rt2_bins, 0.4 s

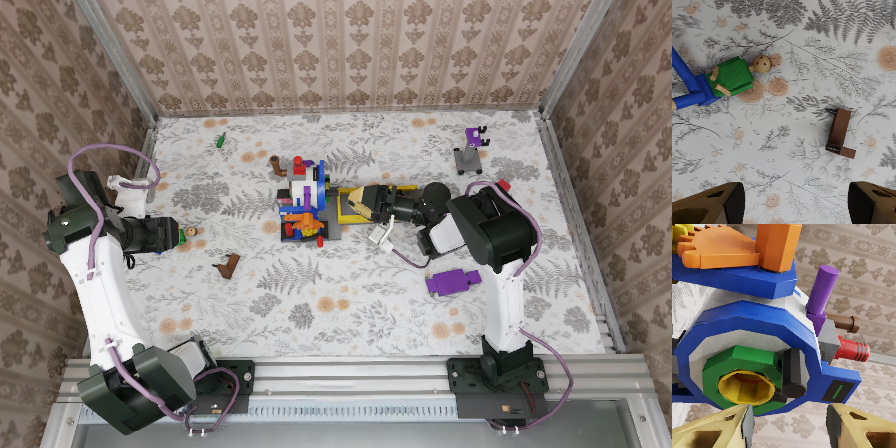R 361 -16 134, 19 98 8, -24 -3 97, 34. L 234 373 219, 47 -8 -88, 1 -100 10, 48. Camera -158 1 948, 49 3 -87, 0 -100 -3

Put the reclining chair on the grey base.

0 157 95 137 128 121 98 159 128 128 128 128 128 128 123
